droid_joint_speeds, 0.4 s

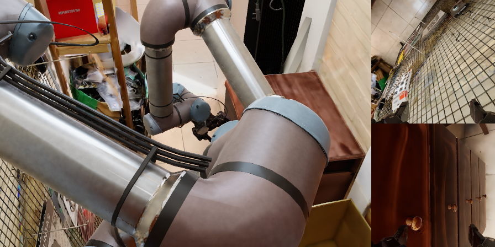R joints -108 -154 -115 -18 57 30, 310 -611 -97, -40 -45 -80, 53 59 -61, 88. L joints -75 -55 -111 -76 83 14, 381 147 605, 48 0 -88, 0 100 0, 88. Camera -328 329 1075, 47 -54 -70, -75 -66 0

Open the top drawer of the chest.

[-0.05, -0.07, 0.02, 0.09, -0.01, -0.06, 0.00, 0.00, 0.00, 0.00, 0.00, 0.00, 0.00, 0.00]
